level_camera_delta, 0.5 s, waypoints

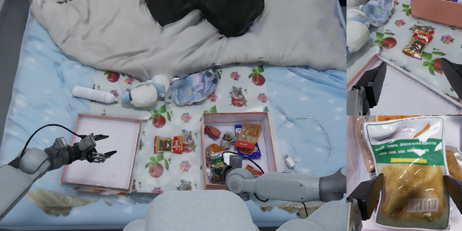R 211 1316 327, 0 93 37, 100 -2 5, 76. L -243 1123 369, 67 63 40, 51 0 -86, 65. Camera 1365, -1 92 40, 100 1 0

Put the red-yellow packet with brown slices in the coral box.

R518413504500500500501 L581543525489522523517
